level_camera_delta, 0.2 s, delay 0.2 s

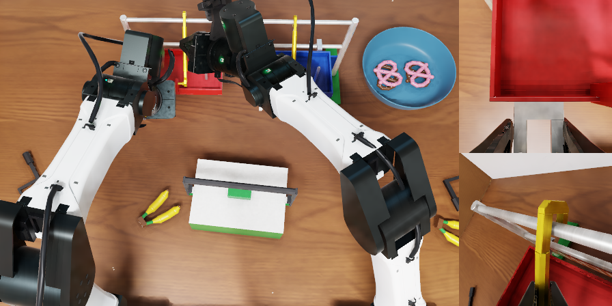R -85 717 467, -71 48 52, 70 60 40, 7. L -147 768 382, 0 90 44, 100 1 -1, 32. Camera 901, -1 94 33, 100 1 0

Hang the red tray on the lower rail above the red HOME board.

R513501497499501500493 L500500500500500500468
